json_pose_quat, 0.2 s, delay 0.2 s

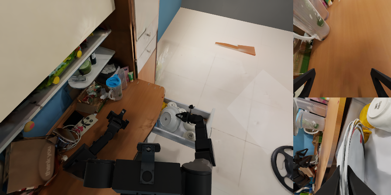R 532 -200 -1, 33 90 -30, 17 -37 -91, 12. L 442 224 97, 78 -1 -63, -33 -86 -39, 99. Camera -141 -5 1199, 57 4 -82, 7 -100 0
{"right": {"position": [0.532, -0.200, -0.001], "rotation": [0.561, -0.806, 0.026, -0.185], "gripper": 0.012}, "left": {"position": [0.442, 0.224, 0.097], "rotation": [0.107, -0.869, 0.240, -0.418], "gripper": 0.099}}

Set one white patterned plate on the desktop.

{"right": {"position": [0.534, -0.204, 0.009], "rotation": [0.556, -0.809, 0.029, -0.187], "gripper": 0.000}, "left": {"position": [0.445, 0.223, 0.098], "rotation": [0.107, -0.855, 0.266, -0.432]}}
